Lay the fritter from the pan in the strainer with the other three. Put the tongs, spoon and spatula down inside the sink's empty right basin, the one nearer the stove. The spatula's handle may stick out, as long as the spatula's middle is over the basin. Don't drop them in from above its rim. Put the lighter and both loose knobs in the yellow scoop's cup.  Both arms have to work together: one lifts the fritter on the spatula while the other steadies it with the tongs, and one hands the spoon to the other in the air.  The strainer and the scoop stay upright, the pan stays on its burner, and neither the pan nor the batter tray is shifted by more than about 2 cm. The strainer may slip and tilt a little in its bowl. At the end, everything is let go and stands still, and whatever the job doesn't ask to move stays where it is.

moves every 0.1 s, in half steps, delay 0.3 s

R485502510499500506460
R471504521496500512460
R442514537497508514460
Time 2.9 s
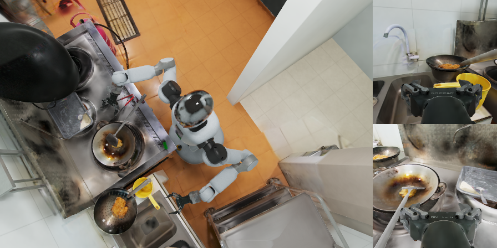C578 R348854343455559433416498555103e468822419 L462850177408522469468500595102e601825259

R422520549498516512466
R409526551498524508478e471510487
R403530550498530504489e461512484
R408530544500528500500
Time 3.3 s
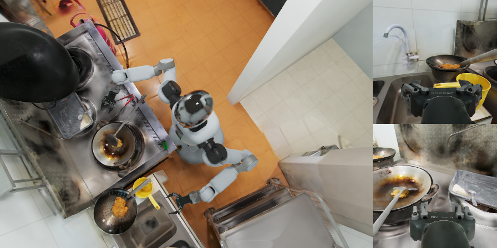C578 R338855349446553434419491559052e466824417 L462850177408522469468500595102e601825259

R415526541501528498500
R434520530501522498500
R456514519500514500500
R479510509500506500500
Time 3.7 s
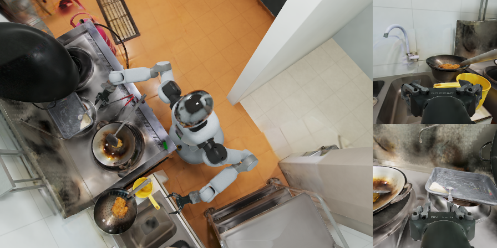C578 R320860359433552447434489574042e459827413 L462850177408522469468500595102e601825259

R494506503
hold
hold
hold
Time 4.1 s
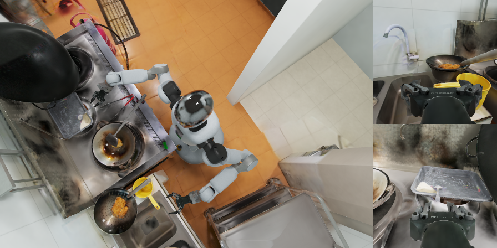C578 R314862362430552451438489578042e455828411 L462850177408522469468500595102e601825259

hold
R490512490500502500489 L487488507508502506460
R476520481500502500489 L474474515517504511460
R471524473499502502492 L456456524526504519460
R466526475 L442442532534506525467
R470526475500502500469 L433432541539508530479
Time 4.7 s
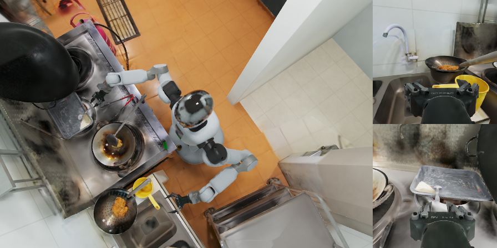C578 R312864360429552452439489578033e453829409 L460847178407521471469493595073e599827258

R471524478500502500469 L431430540540508528489
R484512487499502502480 L431430540541510529500
R496508495498502499488e495494504 L432428538539508530500
R502506501500500500488e499490511 L428432541540508528500
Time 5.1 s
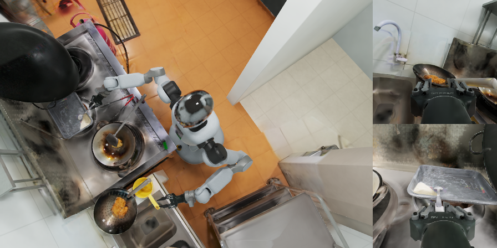C578 R305868355428551453440488579014e449831406 L448835185403510480478461590042e591834257

R503504504503500499488 L424432545541508529500e454528480
R505482507 L415430552542510527500e455522469
R509458509 L410438563540512523500
R519430485497494505490 L403442571535514519500
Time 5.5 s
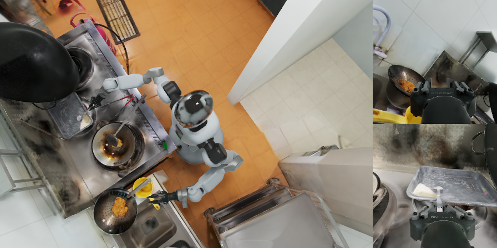C578 R305868354428550453440489579014e448830406 L434821192401493486494433574041e578842258

R528416460497490510490 L403450575531514514500e429526476
R540432421494482515490 L403462580522514505500e440516455
R546446393491476520490e520502506 L401478588513516498500
R555464380488476518490e520508497 L401488592505516491500
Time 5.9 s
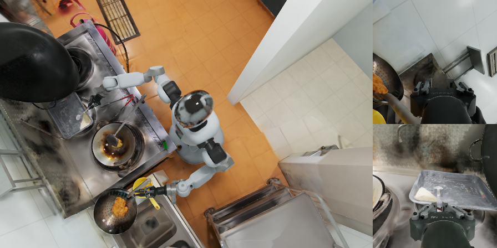C578 R308858352428549451439489578014e450829407 L415809205402482491510416554041e565848254

R559468377489476517490 L403500593500516487500e425504444
R564462380485476515490 L408500591497516485500e429496430
R567458384482478513490 L413506587495516484500
R569456387478480511490 L431502570497512489500
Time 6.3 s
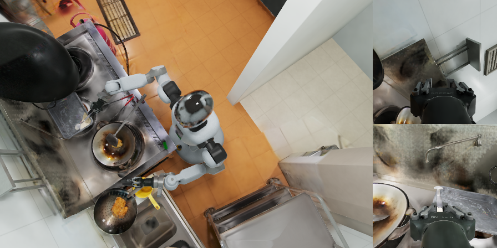C578 R318848330431535436428484568014e453831407 L394807223401488500510413547041e550851247

R572456387477480508490 L450504551498508492500e454488455
R576452388474482506490 L474506523498504495500e485482442
R576450391472484506490 L493504505
R580452393471484503490
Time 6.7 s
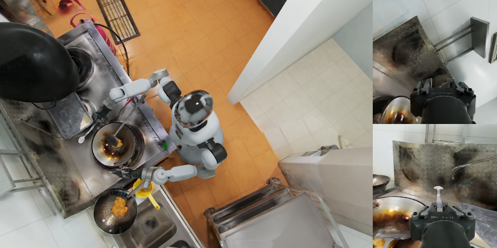C578 R331841308439520423420487559014e457836402 L380807237400497509507413549041e538850239

R580448397471484503490
R582448398471484503490 Le505490473
R582448398470484500490 Le505488469
R582448398469484499490e527532437
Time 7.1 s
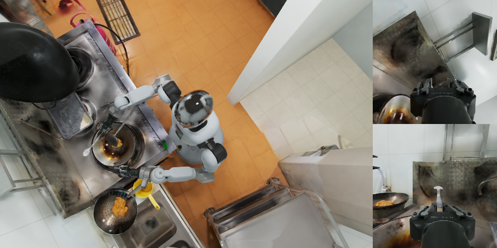C578 R346832287448503414414495552014e462842394 L379808238400498510506413549041e537848232

R581448400469486499490e525530436
R580450402470486500490
R577452407472486501490
R558464429478488499490
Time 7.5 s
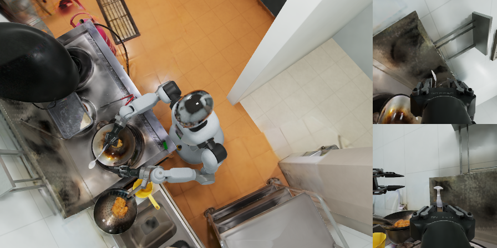C578 R362823267458485411409505542014e467848383 L379808238401498510506413550041e537847230

R543476448485492499490e490502488 Le502492483
R519488476492496498490e485498508 Le501494485
R509498491
hold
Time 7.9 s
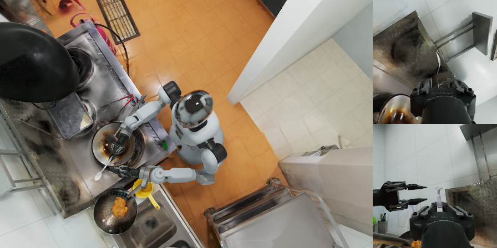C578 R374816252464470412407511534014e469851375 L379808238400498510506413549041e537847229

hold
hold
hold
hold
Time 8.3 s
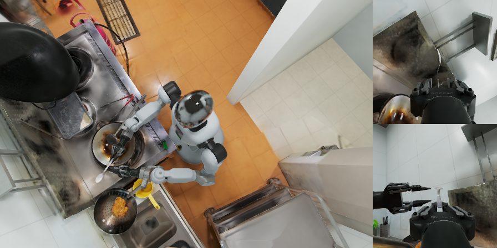C578 R375815251465470411406512533014e468850375 L379808238400498510506413549041e536846228

hold
L484498500501502503500
L468496501501506503500
L456498501
Re482492520 L453498502501502503500
Re480490525 L460500508501502503460
L466504504500500500460e469490486
L480500503500500500471e483490484
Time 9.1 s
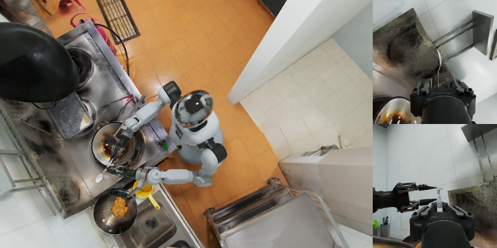C578 R375815251465469412406512533014e467850376 L372807238401496513510413549041e531846226

L494500503500502500491
L499496502
L501496503
L501494503
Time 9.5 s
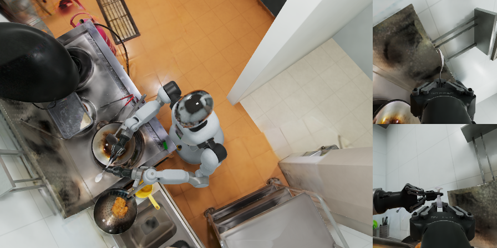C578 R374815252465469411406511533014e465849378 L367808238401497512509413549004e526845225

L501494503
R503500499502500501528 L501496503
R503500499502500501528 L499496502
R508508523500500500523
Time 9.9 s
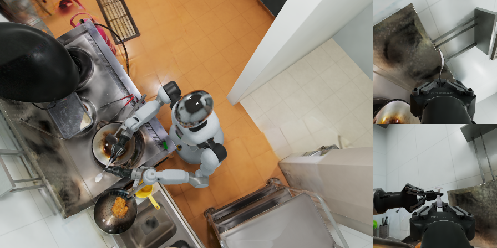C578 R374815252465469411406512533014e465849379 L367808239401497513509413549004e526844225

R511514547500502500507
R513532582509506500512e537470579 L522502496e525494484
R515542608518508500511e548456601 L545504492e546496482
R512550622525510500508 L560516460482500495498
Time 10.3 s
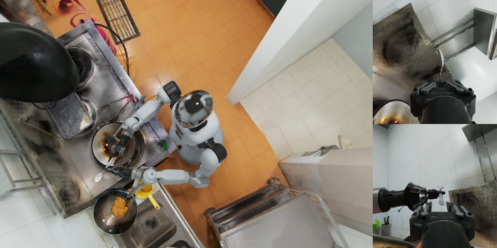C578 R377817255466470411406511532040e468847384 L367807239401496513510413549004e528844224

R510550626528512499500 L566522431469502490498
R510550626530512500500 L555524398458500489498
R510550626530512500500 L540530396454502489498
R510552626530512498500 L531532392452502488498
